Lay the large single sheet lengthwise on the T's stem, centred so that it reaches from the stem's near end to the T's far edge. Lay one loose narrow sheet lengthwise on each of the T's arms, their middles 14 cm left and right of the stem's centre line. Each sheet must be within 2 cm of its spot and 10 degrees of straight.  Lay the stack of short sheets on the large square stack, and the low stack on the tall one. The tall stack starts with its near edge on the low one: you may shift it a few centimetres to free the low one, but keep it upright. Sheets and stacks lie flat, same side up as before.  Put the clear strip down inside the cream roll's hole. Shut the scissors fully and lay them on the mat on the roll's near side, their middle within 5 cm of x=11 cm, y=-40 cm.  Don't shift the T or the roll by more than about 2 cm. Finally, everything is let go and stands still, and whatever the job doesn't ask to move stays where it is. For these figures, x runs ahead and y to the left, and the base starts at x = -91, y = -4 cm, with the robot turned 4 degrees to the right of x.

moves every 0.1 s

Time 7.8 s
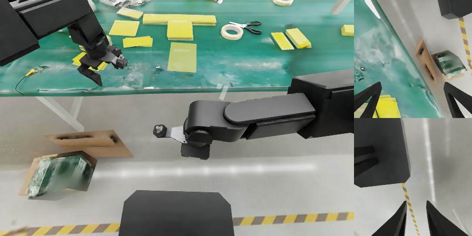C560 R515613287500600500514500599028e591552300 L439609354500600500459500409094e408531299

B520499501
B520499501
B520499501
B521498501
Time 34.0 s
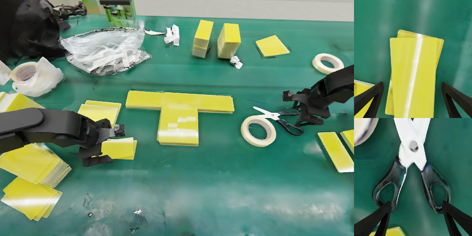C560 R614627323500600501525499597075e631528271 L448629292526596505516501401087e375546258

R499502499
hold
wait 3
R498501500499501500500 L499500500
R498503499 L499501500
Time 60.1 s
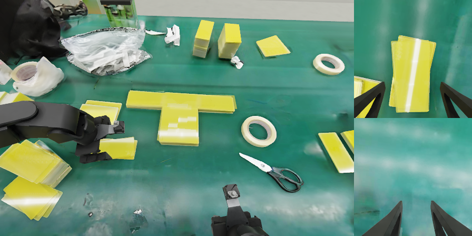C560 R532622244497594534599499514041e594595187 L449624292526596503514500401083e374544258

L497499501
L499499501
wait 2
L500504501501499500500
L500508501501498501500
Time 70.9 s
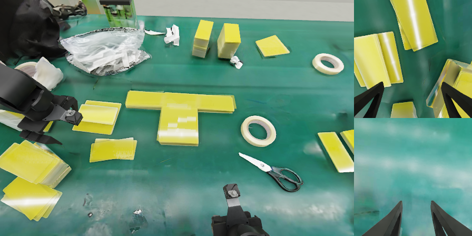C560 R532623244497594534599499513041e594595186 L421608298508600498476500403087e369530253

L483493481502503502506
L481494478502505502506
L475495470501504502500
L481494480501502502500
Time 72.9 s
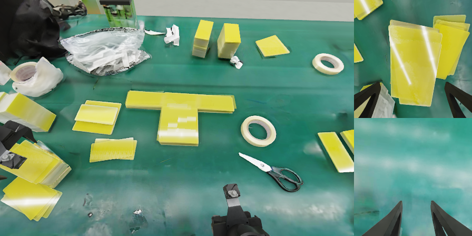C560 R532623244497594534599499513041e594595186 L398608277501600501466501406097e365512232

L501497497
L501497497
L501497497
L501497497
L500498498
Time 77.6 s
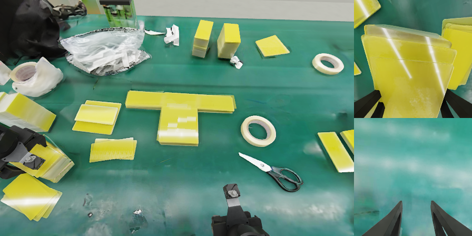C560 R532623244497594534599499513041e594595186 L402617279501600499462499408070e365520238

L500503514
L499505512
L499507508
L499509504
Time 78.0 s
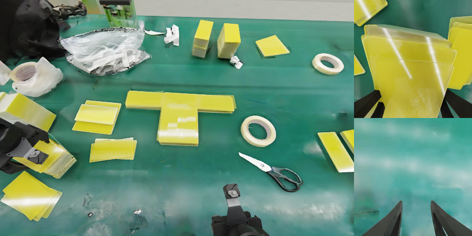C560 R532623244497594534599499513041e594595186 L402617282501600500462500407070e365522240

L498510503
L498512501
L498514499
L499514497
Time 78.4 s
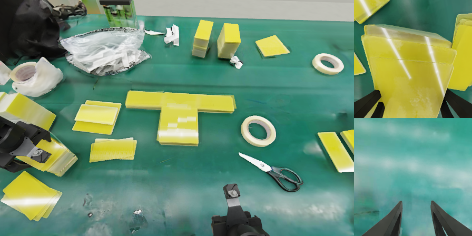C560 R532623244497594534599499513041e594595186 L402619283500600501463501407070e365523240

L499512497
L498510497
L497510497
L497510497
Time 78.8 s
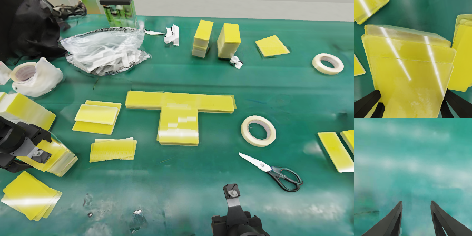C560 R532623244497594534599499513041e594595186 L402619283501600501462501407070e366523240

L498510497
L496508497
L495505498
L495505498
L495505498
L495505498
L495504498
L495504498
L495505498
L495505498
L495504498
L495504499
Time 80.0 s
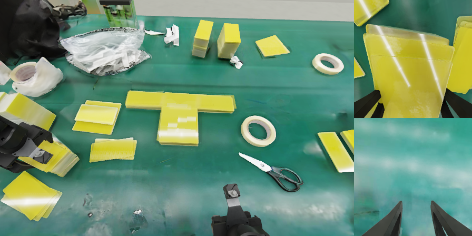C560 R532623244497594534599499513041e594595186 L402620283501600501462501407070e366523241

L495505498499499501525
L495505498499499501525
L496504498499499501522
L503502496499500499505
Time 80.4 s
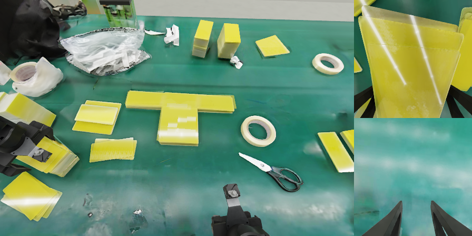C560 R532623244497594534599499513041e594595186 L400621284499600501464501407093e366523241

L504501497
L504500497
L503500498
L503486498
L502472499
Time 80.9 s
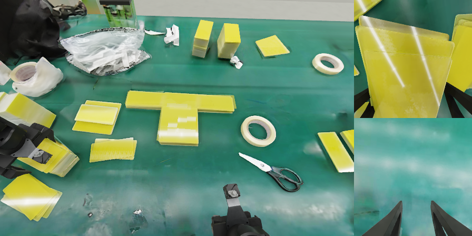C560 R532623244497594534599499513041e594595186 L401620282501600497464498407093e366523240

L502461503
L498456508504501501500
L499472505503501501500
L501487505503501500500
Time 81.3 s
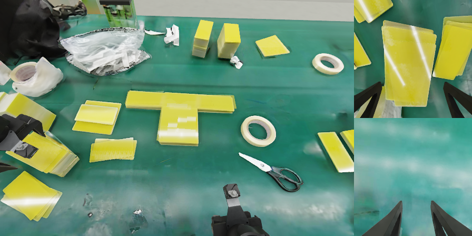C560 R532623244497594534599499513041e594595186 L401609283500600498464499407093e365518237

L501495502
L501495502
L500495502
L500495502
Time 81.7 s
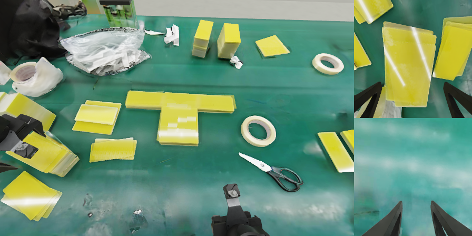C560 R532623244497594534599499513041e594595186 L401609282501600499464499407093e365518237

L500495502
L499496502
L500498501
hold
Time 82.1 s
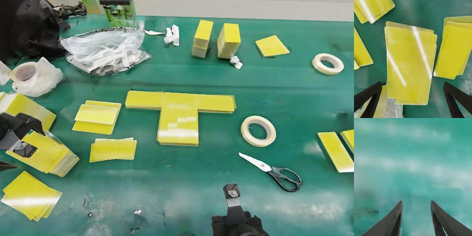C560 R532623244497594534599499513041e594595186 L401608283500600500463500407093e365518236

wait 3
B496501500
B491502500
B487503500
B483505500
B481505500
B481506500
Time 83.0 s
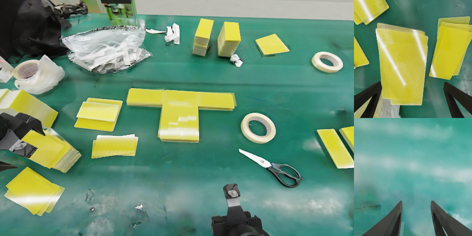C560 R534625249497594534599499513041e595597191 L403610289500600500463500407093e366520243

B481506500
B481506500
B481506500
B481506500
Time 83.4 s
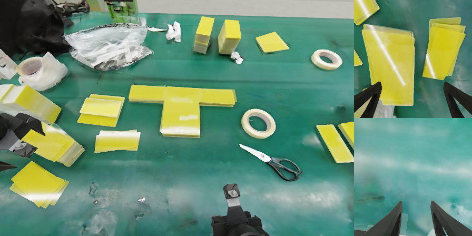C560 R534622243497594534599499513041e595594186 L403607284500600500463500407093e366517237

B481506500
B481506500
B481505500
B481505500
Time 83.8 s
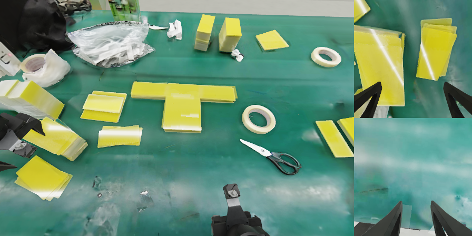C561 R531622245497594534599499513041e592595187 L401608285500600500463500407093e364517239

B480505500
B480506500
B480506500
B480506500
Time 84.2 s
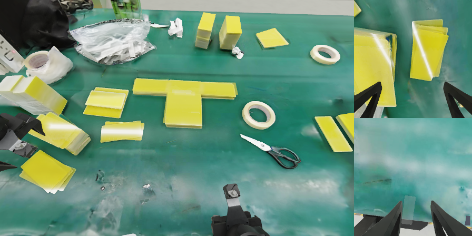C560 R534621242497594534599499513041e595594185 L403606282500600500463500407093e366516236

B481506500
B481506500
B486504500
B490503500
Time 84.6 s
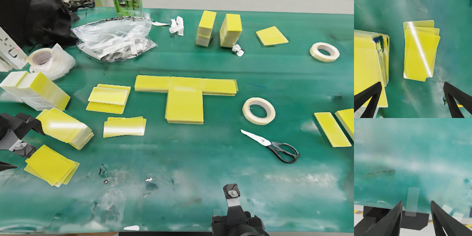C561 R533625239497594534599499513041e595598181 L403611279500600500463500407093e366520233

B495502500
hold
hold
hold
R500509496 L500507493500501500500
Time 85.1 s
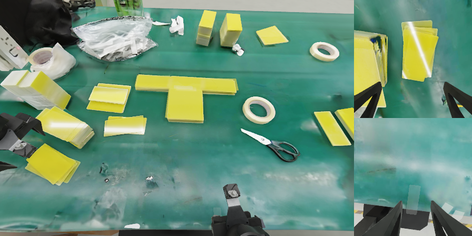C561 R532623245496594534599499514041e594595188 L401608284500600500464500407093e365518237

R500518492 L500513487501503500500
R502521489 L500526481
R502519488497498498500e502493488 L501534480497502500500
R503513492498498498500e501493487 L501530486496501500500
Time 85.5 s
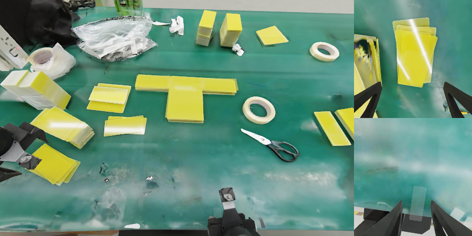C561 R531628244495593535599500514041e595594187 L400616280500600503461502408093e365518237

R505510495 L502526493497500500500
R503507498 L499525499
R502505499 L497524497
R502505499 L497521496
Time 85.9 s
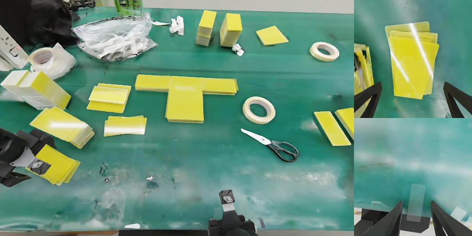C561 R532630243496594534599499515041e595593185 L401623279500600503460502408093e366522239

R502504499 L497515498
R503503499e498497492 L497513497498499500507
R503502500e497496491 L496513498498499500507
R501502497 L497515497498499500505
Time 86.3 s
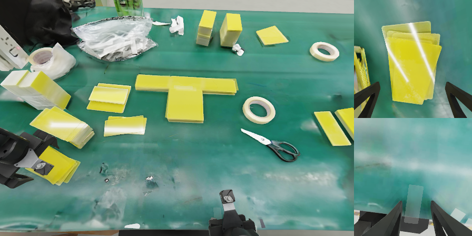C561 R532631243496594535599498515041e594593183 L401626279501600502460502408099e366524241

R499502498 L498515498
R500502499 L497513497
R500503499 L497510498
R500503499 L497507498
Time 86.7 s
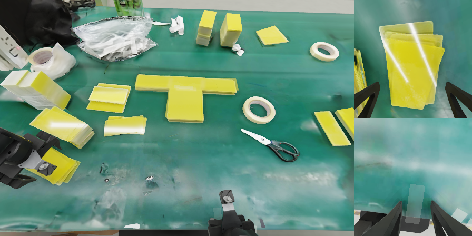C561 R532632243496594534599499515041e594593183 L401628279501600502460502408099e366525241

R501503499 L497506497
R501503499 L498506497
R501503499e497497493 L498505498
R501503499e497497493 L499502500
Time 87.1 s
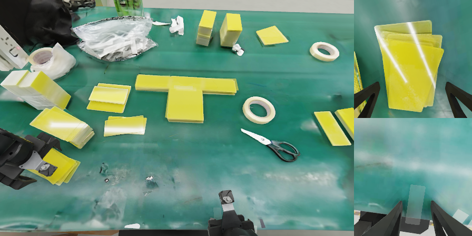C561 R532632243496594535599499515041e594593182 L401629279500600501461501408099e366526242

R501503499
R501503499
R501503499
R501503499
R501503499
R501503499
R501503499
R501503499
R501503499
R501503499
R501503499
R501501499 L502504499
R501499499 L502508498500501501500
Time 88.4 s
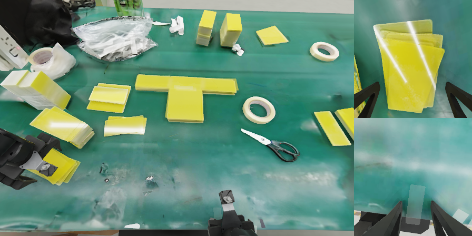C561 R532632243496594535599499514041e593592182 L401630279500600501461501408099e366526242

L503510498
L502509499
L499505501
L498503500
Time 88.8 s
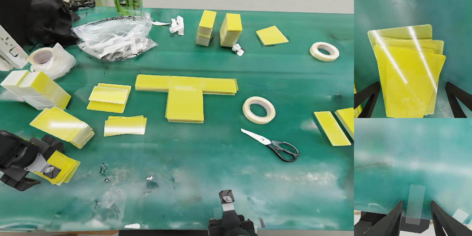C561 R532632243496594534599499514041e593593181 L402633278500600500460501408099e367528243

L498503500
L498503500
L498503500
L498503500
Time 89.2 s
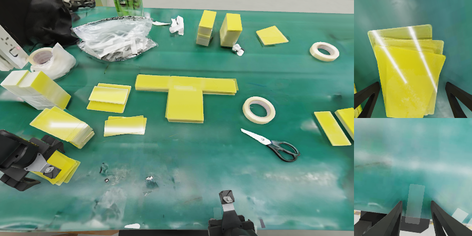C561 R532632243496594534599499514041e593592181 L402633278500600500460501408099e367528243

R500499500500500500468 L498503500500500500467
R500499500500500500468 L498503500500500500467
R500500500500500500480 L500500500500500500478 B500500500
R500500500500500500490 L500500500500500500489
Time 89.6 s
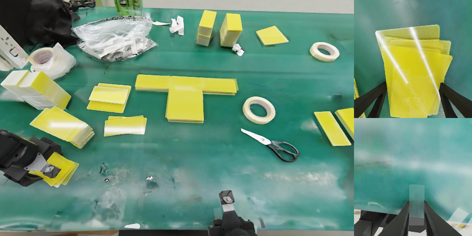C561 R532632243496594534599499514020e593592181 L402632279501600501460501408078e366528243

R500500500500500500490 L501500501500500500489
R500500500500500500490 L500500500500500500489
R501486502 L500492500
R502471504 L499483499
R506473519 L500475499
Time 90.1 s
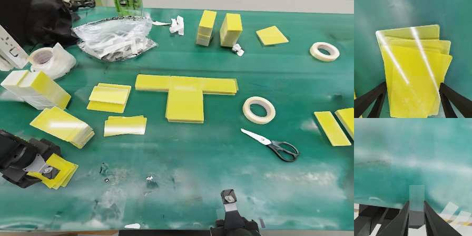C561 R533627243498595532599498515020e593593182 L402631276501600498460499408078e366527242

R511483532502501503490e502506513 L500468501
R518491541e506507522 L502465506503501500490
R515492531503502500490 L503474506504501499490
R513493530503498500490 L504475506504501499490
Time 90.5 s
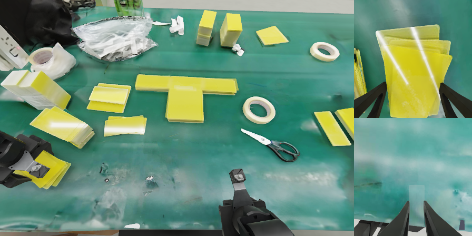C561 R538625253496595531599500514020e594595187 L401623276501600498461499408078e365521239

R515496531501495501490 L502472503
R524495542504494498490e526499537 L503466506503501500490
R520495531503496498490e518498524 L503473507503501500490
R516497528502496499490 L503479506503502499490
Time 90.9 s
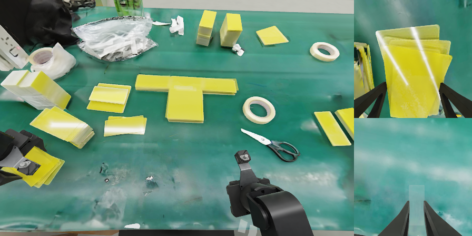C561 R542624264492594532598501521020e601595197 L401615276501600498461498408078e365517236

R517498531501493499490 L504481504503501499490
R526497542503493497490 L502478504503501500490
R521498531502496497490 L502481503
R520499528501496497490 L503487505503501500490
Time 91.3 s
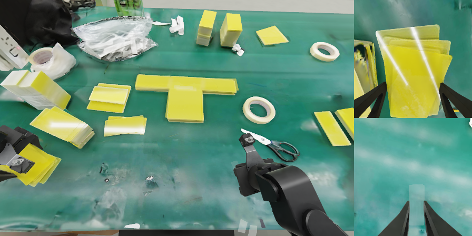C561 R548624275489594531596502529020e609592208 L401611277501600498461499408078e365516235

R518499530500494499490 L503491503
R527497542503494497490e531478540 L503492503
R522497532502496497490e526480532 L503492503
R521499528501495496490 L503492503
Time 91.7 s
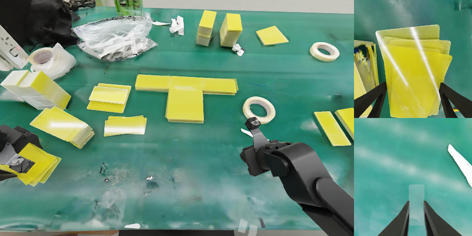C561 R555623287487594532593501536020e617587219 L402611277501600499460500408078e365515235

R515501527499493499490 L502494502
R524501536501493498490 L500496501
R524497532502497497490e520477526 L500498500
R524499529500497497490e518477525
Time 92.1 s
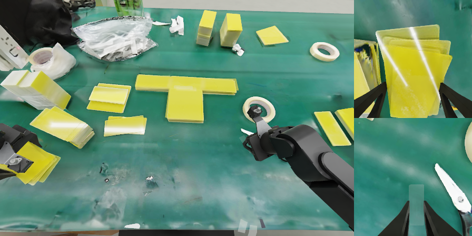C561 R560623297483594531590502543020e623582227 L402609277501600500460501408078e365515234

R519500529499493498490
R525500536500494497490
R520500527500497498490
R522499528501497498490
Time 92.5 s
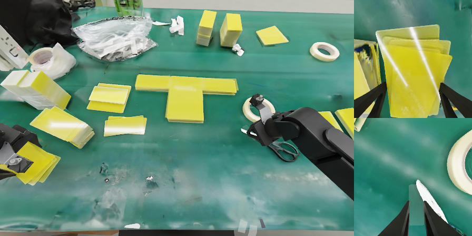C561 R564624307481594529586502552020e626577235 L402609277501600500460501408078e365515234

R520499530500494499490e510480522
R528498539500495497490e510478527
R525499528500497496490
R521502525499498498490
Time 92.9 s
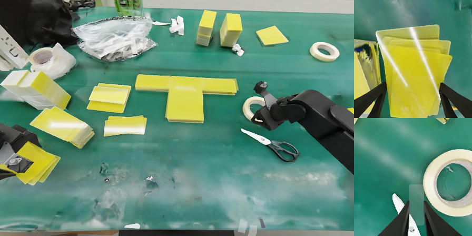C561 R571623319479594528581501558020e628572243 L402609277501600500460501408078e365515234

R519502525499495499490
R523499532500496499490
R521497528500497499490
R514501514
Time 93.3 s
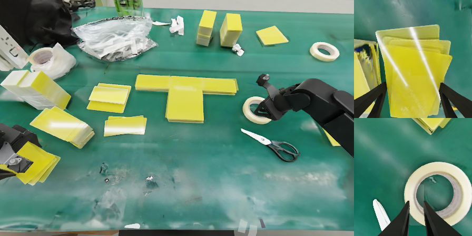C561 R576623328478594527577500564020e628569249 L402609277501600500460501408078e365515234

R511501511499499499490
R507500511
R509498514500499500490
R507497512
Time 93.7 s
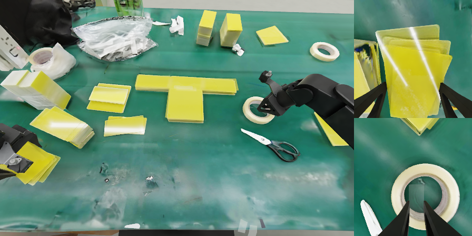C561 R580623332478594526576500565020e628568251 L402609277501600500460501408078e365515234

R505499508499499500490
R503499508499498500490
R502499509
R501499509500499501490
